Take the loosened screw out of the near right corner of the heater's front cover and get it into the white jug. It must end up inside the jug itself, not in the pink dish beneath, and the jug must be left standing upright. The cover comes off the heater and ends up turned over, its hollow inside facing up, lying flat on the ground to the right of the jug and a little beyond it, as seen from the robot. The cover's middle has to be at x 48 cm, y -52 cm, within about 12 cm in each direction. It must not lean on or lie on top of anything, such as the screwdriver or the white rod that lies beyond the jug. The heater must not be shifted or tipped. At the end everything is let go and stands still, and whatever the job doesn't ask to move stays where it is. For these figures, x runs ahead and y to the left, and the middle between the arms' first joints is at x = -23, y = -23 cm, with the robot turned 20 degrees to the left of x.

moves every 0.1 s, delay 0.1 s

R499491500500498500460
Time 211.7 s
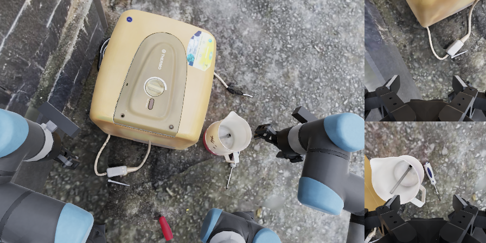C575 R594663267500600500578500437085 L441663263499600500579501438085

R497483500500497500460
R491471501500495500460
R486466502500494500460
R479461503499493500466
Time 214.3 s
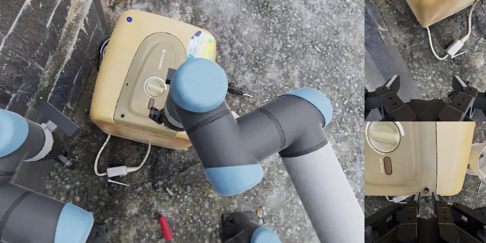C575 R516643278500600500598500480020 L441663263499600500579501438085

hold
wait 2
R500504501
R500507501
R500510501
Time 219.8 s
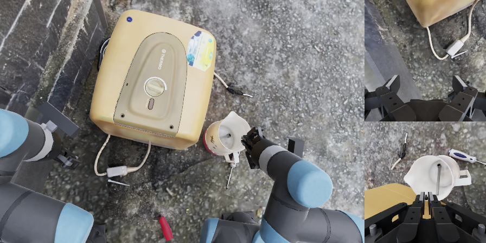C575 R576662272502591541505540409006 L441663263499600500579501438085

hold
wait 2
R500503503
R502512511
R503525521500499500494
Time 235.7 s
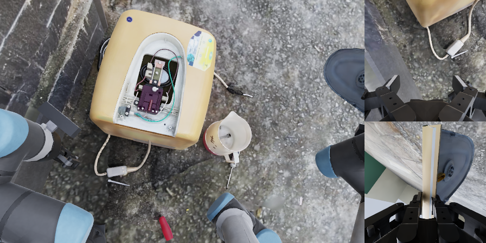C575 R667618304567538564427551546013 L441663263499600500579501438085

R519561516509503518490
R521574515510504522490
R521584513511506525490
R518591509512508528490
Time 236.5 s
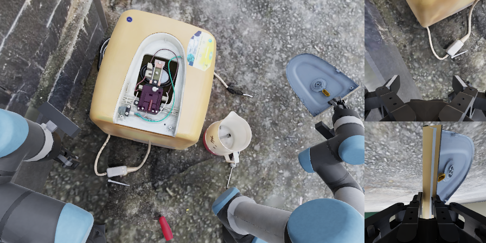C575 R678675311547555569424485564013 L441663263499600500579501438085

R491585486513513535490
R486577484513513534490
R481568483512513533490
R479558482511513531490
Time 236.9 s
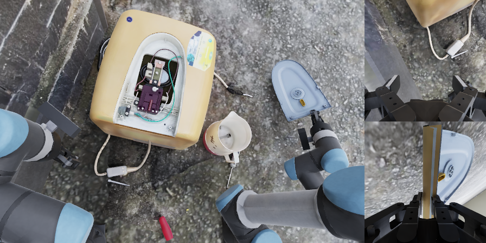C575 R674708305531561573455442568013 L441663263499600500579501438085

R478547483509512528490
R479538485508510524490
R482529488506508520490
R486520491505506515490
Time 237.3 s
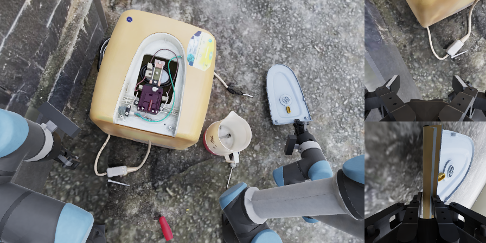C575 R667722300522561576486425565013 L441663263499600500579501438085

R491512495503504509490
R495506498501502504490
R498503499
hold
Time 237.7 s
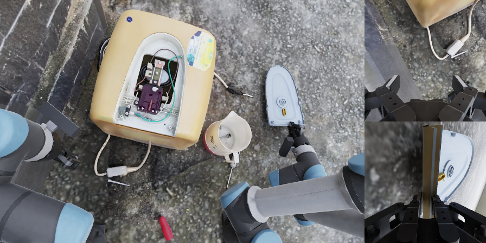C575 R664725298520561577495423563013 L441663263499600500579501438085

hold
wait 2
R500506500
R500517500499500499490
R500522500
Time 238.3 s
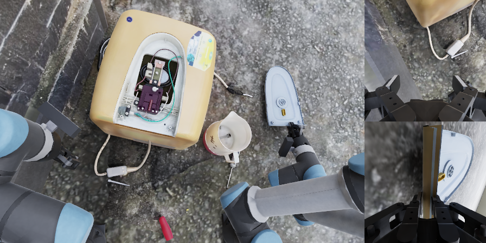C575 R664727298520561576495423563013 L441663263499600500579501438085

R500515500
R500504501
hold
hold
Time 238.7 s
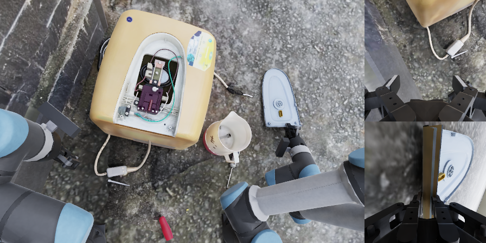C575 R664731298520562576494423564013 L441663263499600500579501438085

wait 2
R500499501499500500514
R500499501
R500497501499500500508
R500497500
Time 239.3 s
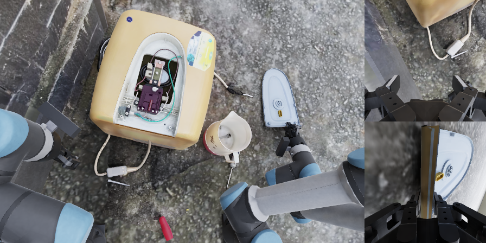C575 R664731298520563575494424565027 L441663263499600500579501438085

R499493497
R497491494
R495484487500500500512
R494480483500500500512
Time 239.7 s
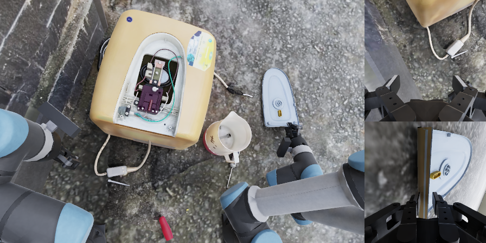C575 R663727297520563575494424565022 L441663263499600500579501438085

R494466479500500500522
R494456479500500500511
R495450484500500500510
R497453491
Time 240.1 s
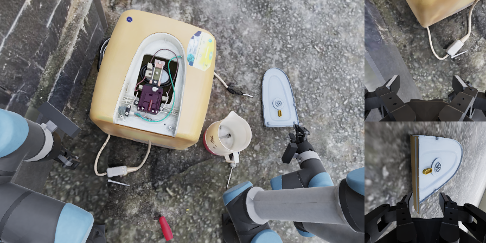C575 R662715290520562575494424565044 L441663263499600500579501438085

R499466497
R500476498
R500490499
R500495499
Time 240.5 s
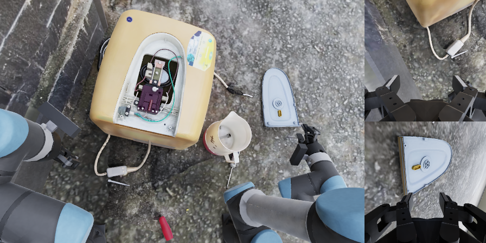C575 R661703288520562575494424565044 L441663263499600500579501438085

hold
hold
hold
hold
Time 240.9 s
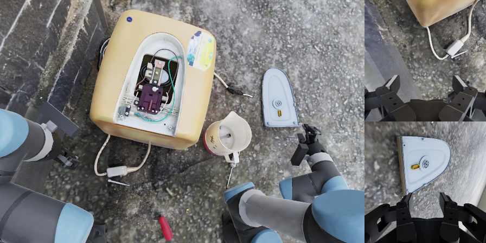C575 R661703288520562575494424565044 L441663263499600500579501438085

hold
hold
hold
hold
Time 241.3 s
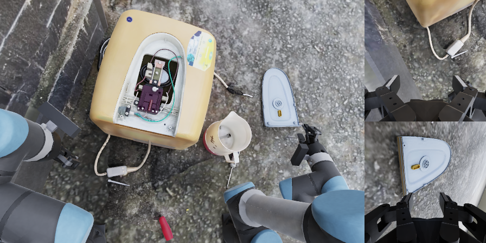C575 R661703288520563575494424565044 L441663263499600500579501438085

hold
hold
hold
hold
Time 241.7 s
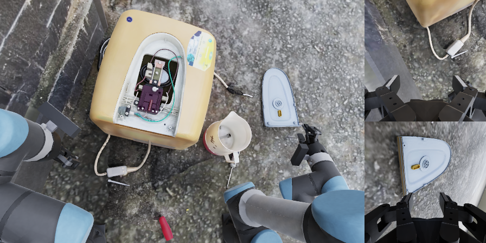C575 R661703288520563575494424565044 L441663263499600500579501438085

done
